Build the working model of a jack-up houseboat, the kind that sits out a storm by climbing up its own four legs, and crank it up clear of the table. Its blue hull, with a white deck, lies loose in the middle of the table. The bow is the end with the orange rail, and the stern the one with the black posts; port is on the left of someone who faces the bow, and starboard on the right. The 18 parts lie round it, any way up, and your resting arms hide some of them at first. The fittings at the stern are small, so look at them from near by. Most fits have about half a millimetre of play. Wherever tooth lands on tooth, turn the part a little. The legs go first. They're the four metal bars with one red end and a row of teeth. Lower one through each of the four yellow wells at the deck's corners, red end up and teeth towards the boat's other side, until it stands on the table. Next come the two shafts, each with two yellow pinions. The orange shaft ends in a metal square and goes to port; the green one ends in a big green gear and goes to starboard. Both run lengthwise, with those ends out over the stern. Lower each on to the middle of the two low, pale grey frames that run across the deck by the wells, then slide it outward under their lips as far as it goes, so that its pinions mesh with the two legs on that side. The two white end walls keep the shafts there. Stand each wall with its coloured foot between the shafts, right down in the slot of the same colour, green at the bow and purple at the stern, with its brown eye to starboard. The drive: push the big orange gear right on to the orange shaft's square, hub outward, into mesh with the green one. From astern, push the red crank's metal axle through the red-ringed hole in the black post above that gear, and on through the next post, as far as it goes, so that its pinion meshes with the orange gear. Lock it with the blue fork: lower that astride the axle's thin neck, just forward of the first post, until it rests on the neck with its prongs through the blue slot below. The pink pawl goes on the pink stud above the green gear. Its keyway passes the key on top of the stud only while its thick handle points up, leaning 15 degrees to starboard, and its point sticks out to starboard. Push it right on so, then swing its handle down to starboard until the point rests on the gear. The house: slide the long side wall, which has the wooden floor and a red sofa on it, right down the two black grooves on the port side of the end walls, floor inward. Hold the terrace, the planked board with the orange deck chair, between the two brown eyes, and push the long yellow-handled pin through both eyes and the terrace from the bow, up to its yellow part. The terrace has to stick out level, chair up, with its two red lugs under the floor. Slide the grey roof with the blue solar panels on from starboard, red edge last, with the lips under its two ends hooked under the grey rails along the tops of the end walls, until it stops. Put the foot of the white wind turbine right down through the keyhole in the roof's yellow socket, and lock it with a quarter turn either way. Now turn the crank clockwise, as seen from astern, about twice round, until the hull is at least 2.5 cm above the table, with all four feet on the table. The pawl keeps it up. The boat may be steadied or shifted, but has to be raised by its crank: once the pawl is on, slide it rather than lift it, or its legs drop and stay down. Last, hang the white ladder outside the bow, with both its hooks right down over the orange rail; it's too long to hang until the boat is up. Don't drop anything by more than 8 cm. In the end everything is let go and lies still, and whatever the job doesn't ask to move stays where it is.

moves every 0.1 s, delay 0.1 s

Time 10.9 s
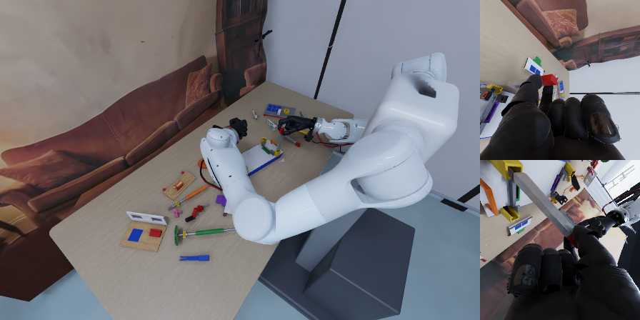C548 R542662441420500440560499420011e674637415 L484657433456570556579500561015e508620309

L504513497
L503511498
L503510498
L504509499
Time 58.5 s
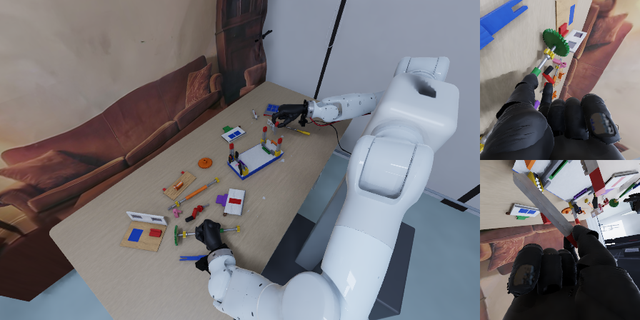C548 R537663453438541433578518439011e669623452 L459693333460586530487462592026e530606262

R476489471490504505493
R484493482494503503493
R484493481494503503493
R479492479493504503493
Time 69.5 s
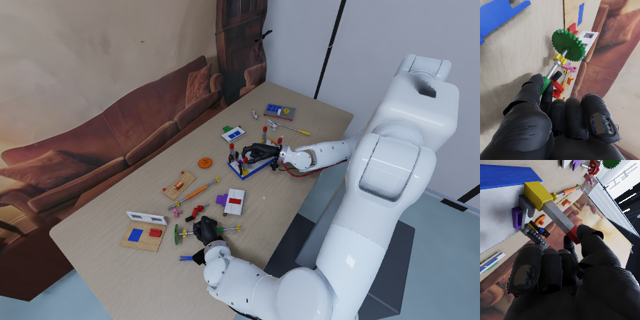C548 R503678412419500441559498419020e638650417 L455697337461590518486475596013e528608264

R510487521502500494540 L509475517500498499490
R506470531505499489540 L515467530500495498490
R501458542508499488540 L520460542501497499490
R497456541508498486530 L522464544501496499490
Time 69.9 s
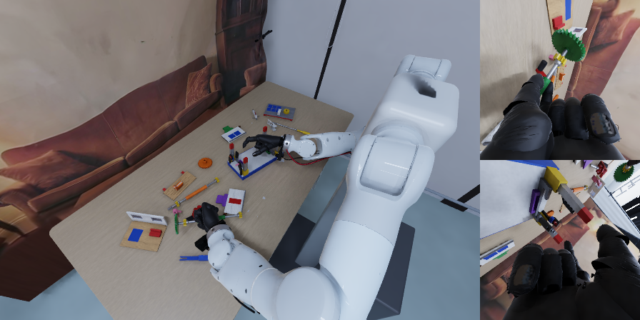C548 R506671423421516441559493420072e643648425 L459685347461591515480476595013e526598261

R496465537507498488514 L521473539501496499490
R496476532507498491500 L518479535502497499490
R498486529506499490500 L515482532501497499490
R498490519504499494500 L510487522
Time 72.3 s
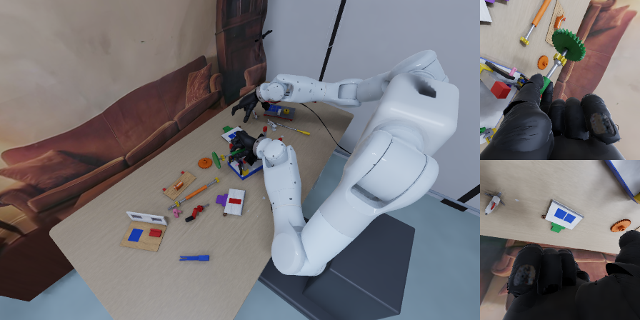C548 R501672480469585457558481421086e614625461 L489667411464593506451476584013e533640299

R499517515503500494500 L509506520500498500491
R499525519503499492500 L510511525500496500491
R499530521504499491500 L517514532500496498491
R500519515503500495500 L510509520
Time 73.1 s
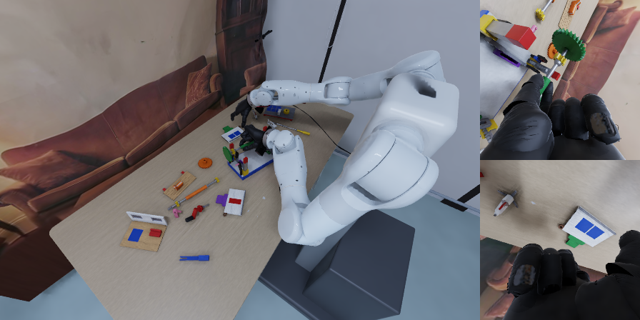C548 R499691493488593466556478420086e599621457 L500676429465594503444477579013e540646319

R500512510502500497500 L508508510
R501506505 L504509505
R501502502 L503509502
L502509501
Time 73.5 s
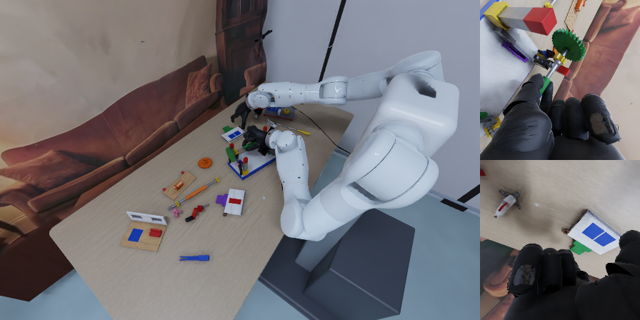C548 R499694496491594467555477420086e595620455 L501679431465594503443477579013e542647322

L503509501
L503508501
L503508500
L503508501
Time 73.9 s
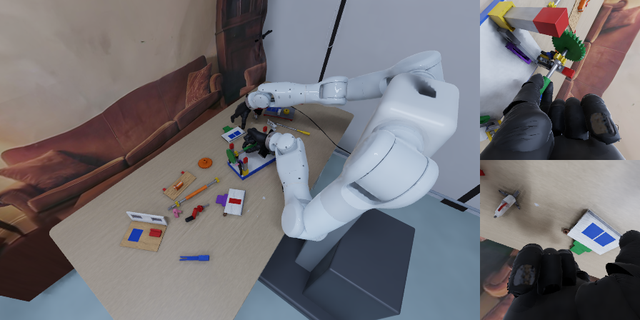C548 R499694496491594467555477420086e595620455 L502683432465594503443477579013e543647323

L503506501
L502503501
hold
hold
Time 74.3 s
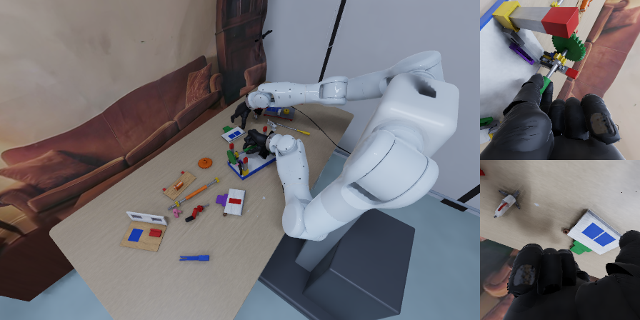C548 R499694496491594467555477420086e595620455 L502684432465594503443477579013e544647323

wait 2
L501509500500499500491
L501519500
L501524499499499499491
L500524499499498499491
L501521498
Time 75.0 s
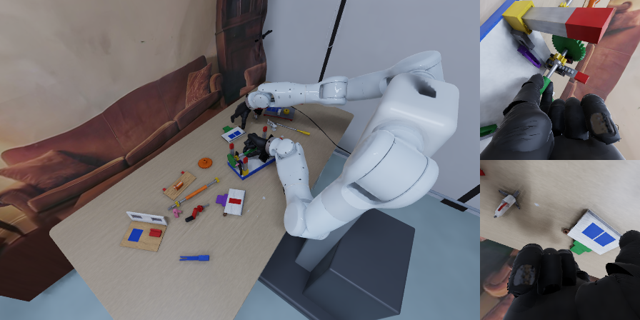C548 R499694496491594467555477420086e595620455 L502692432466594502442477578013e545648324

L503518496
L502510496
L503507496
L504506495
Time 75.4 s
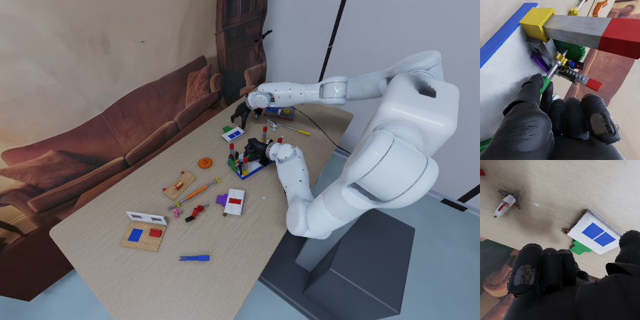C548 R499694496491594467555477420086e595620455 L503697431466594502441477577012e547648324

L503506495
L503505495
L503503495
L503503494
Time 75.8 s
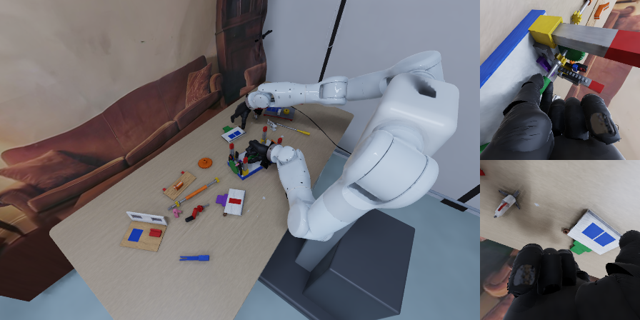C548 R499694496491594467555478420086e595620455 L505699429466594502441477578012e548649323

L503502494
L504501494
L503501496
L501501498
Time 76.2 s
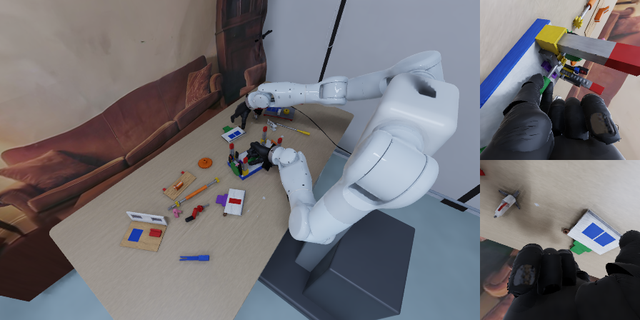C548 R499694496491594467555478420086e595620455 L506699427466594502441477578012e548649321

hold
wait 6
L503500497
L505500494
L505501493
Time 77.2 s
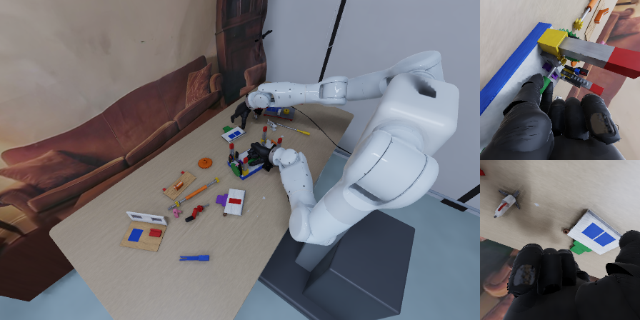C548 R499694496491594467555478420086e595620455 L507700426466594502441477578012e549649320

L504500494
L504500495
L504500495
L504501494
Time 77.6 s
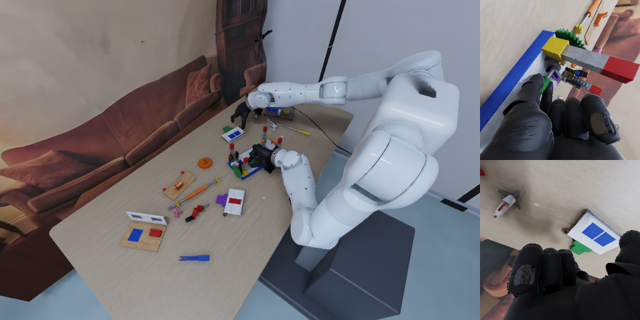C548 R499694496491594467555478420086e595620455 L509700424466594502441477578012e549649317

L504501494
L502500497
L501501499
hold
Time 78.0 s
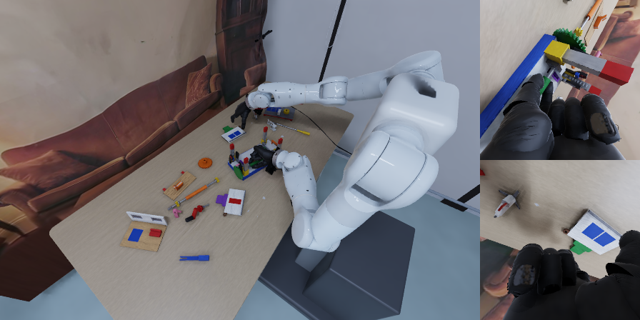C548 R499694496491594467555478420086e595620455 L510700422466594502441477578012e550649316

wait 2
L500500500
L500500500500500500516
L500500500500500500516
L500500500500500500511
hold
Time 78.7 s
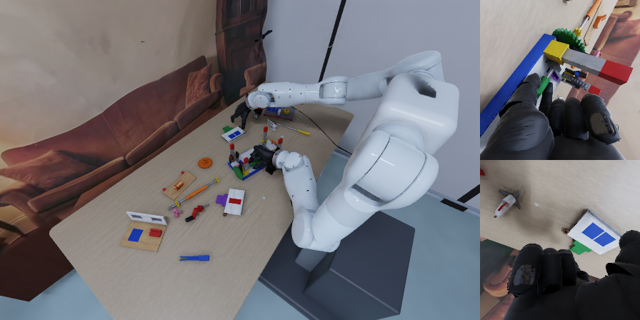C548 R499694496491594467555478420086e595620455 L510700422466594502441477578021e550649316

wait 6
R505509501 L505488499
R510518502 L509476499
R510520501 L503465500501500499507
R507516501 L495462498500500499507
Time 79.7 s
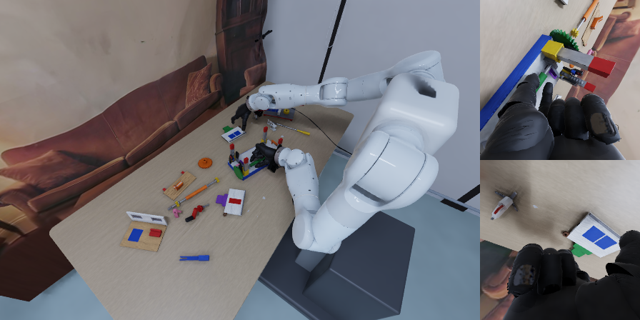C548 R501698497490594467555478420086e595621455 L513693422468595501441479578026e549649314

R503511500 L490465497500499499500
R502509496 L488464497500499499500
R504508496 L486462496500499499500
R504508495 L484460496501499499500
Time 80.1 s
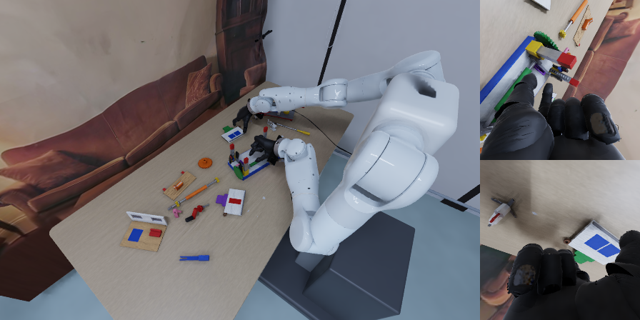C548 R502702496490594467555478420086e596622454 L509680419471596498440483578028e547648313

R506505495 L483461496500499498500
R509503495 L482461496500499498500
R511502496 L482460496500499499500
R510502495 L480462494499499498500
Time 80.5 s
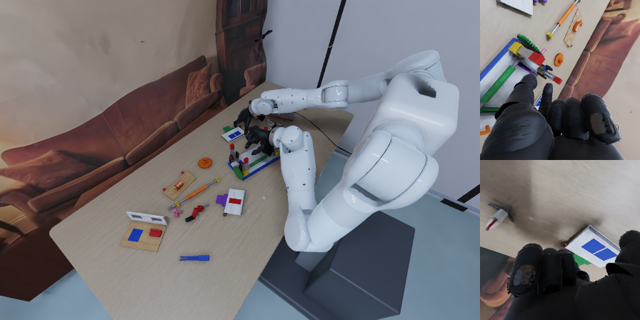C548 R504702494490594468556478420086e599624455 L504666417476597496439488579028e543647315

R510502495 L478464493499499497500
R510502495 L475464492500499497500
R510502495 L473467490499498496500
R510502494 L470470489498498496500
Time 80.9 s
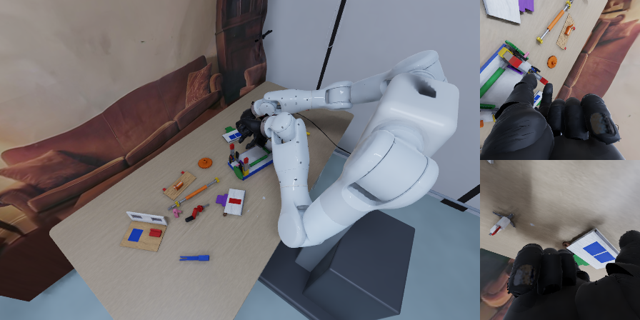C548 R507702492490594468556478420086e603626456 L497656414482598492439495579028e539646318

R510502494 L469471489498498496500
R510502494 L466478487498498495500
R509501493 L464484486498498494500
R509502493 L462487484497497494500
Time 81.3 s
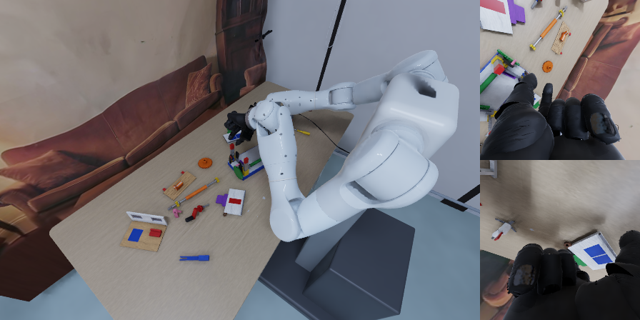C548 R510702490490594468556478420086e607627457 L487648409491599488439504579028e533643322

R508502494 L463496484496497494500
R508502494 L463504484496497494500
R508502494 L464508483496497494500
R506496498 L467513485497498494500
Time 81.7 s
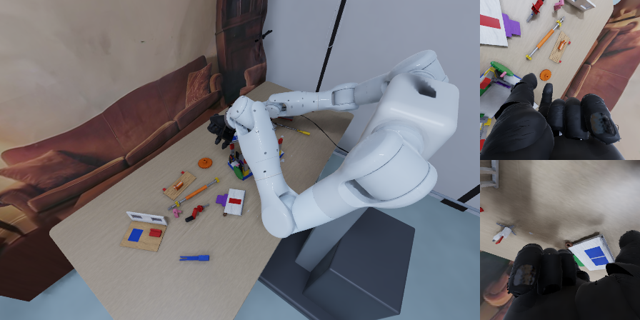C548 R512702487490594468556478420086e610628457 L473648403502598482439516578028e527639324

R503490502 L470518487497498495500
R501486505 L472521487496498495500
R500482503 L474523488497499495500e484488490
R500480501 L476525489497498496500e484488488
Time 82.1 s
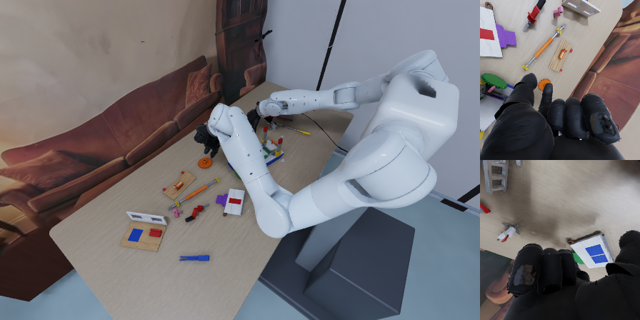C548 R513698487491594467556478420086e612627459 L461658398512597477441525576028e522636322

R500479500 L476527487496498496500
R500487500 L482529492497499497500
R500495501 L483531492498499498500
L486532493498500497500
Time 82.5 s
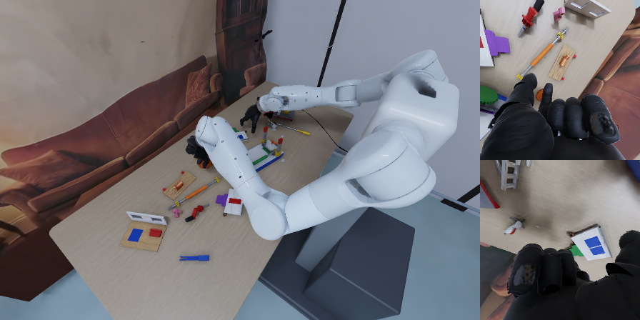C548 R513693487491594467556478420086e613626460 L454671395517595474441531575028e518633320

L486532492498499497500
L486532493498499498500e492492499
L487530493498499498500e491492499
L490518494
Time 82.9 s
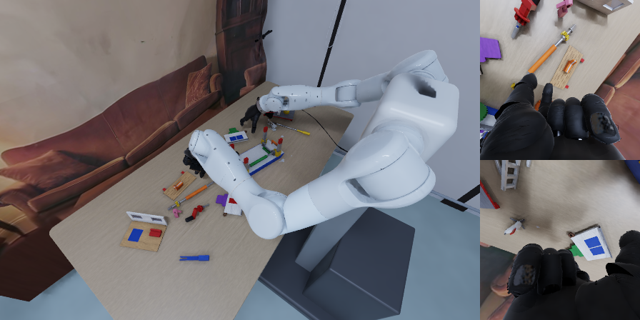C548 R513693487491594467556478420086e613626460 L450683393521594472442535574028e517631320

L492513496498499500500
L491513498
L492513498499500499500
L494511498
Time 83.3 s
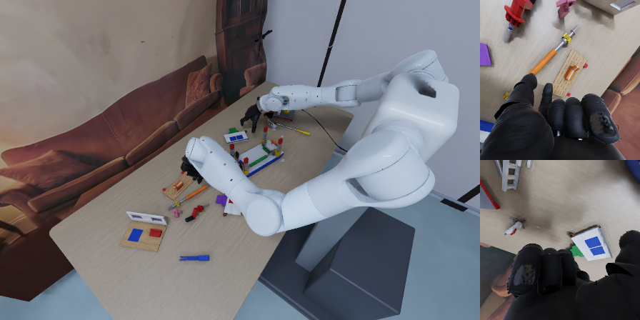C548 R513692487491594467556478420086e613626460 L447691390524593470443538573028e515630321

L494507499
L496506500
L496505500
L495505500500499500500
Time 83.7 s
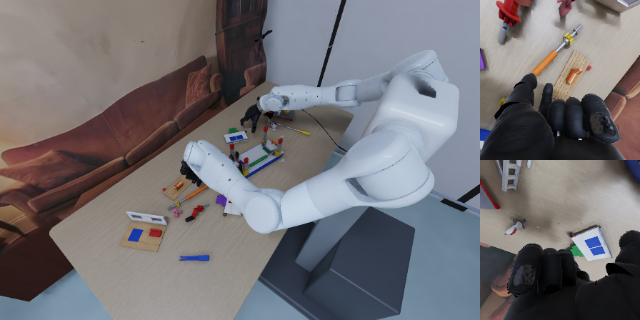C548 R513692487491594467556478420086e613626460 L446695390524592470443538573028e515629322

L495504500e494494502
L495503500e494494501
L495501498
L496499499
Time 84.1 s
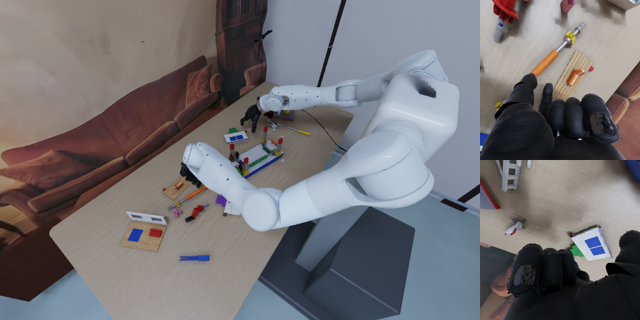C548 R513692487491594467556478420086e613626460 L446697390525592470443539572028e514628322

L497498500
L497498500
L497498500
L497498500
L498498500
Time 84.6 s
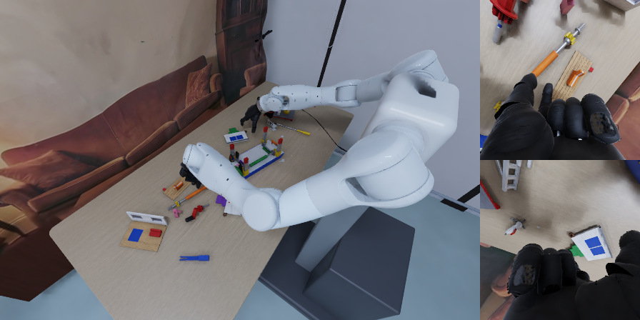C548 R513692487491594467556478420086e613626460 L445697390525592470443539572028e514628322

L498498500
hold
hold
hold
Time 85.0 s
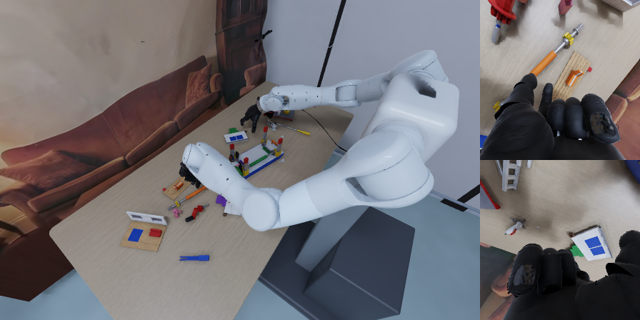C548 R513692487491594467556478420086e613626460 L445696390524592470443538572028e514628322

hold
L502507497499501500500
L505513495
L505511495
L504510495
L503510496
